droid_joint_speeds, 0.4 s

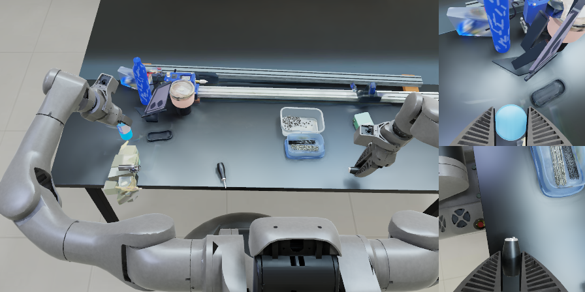R joints -17 -83 -65 -115 12 -39 71, 433 -341 57, 2 17 -98, 98 -19 -1, 25. L joints 24 74 38 -94 -58 74 -24, 578 426 126, 40 -14 -91, -35 -94 0, 44. Camera -184 108 1161, 54 0 -84, 0 -100 0

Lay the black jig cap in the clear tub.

[0.01, 0.00, 0.00, -0.03, -0.01, -0.03, 0.00, 1.00, 0.00, 0.00, 0.00, 0.00, 0.00, 0.00, 0.00, 1.00]
